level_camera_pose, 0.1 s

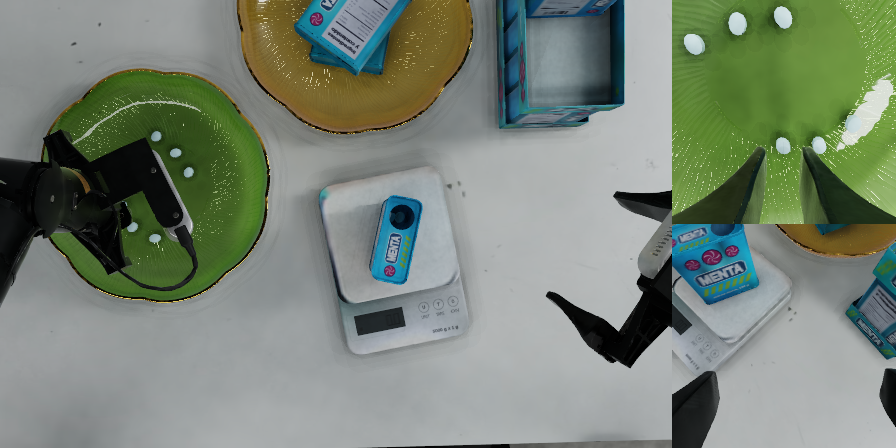R 213 647 -22, -54 77 34, 56 2 83, 99. L -251 765 23, 3 100 -1, 44 -2 -90, 19. Camera 805, -2 100 0, 100 2 0
R553662244446577534556502583099 L437691256503600499544498410019

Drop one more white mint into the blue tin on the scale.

R553662244446577534556502583100 L437696256503600499544498410020
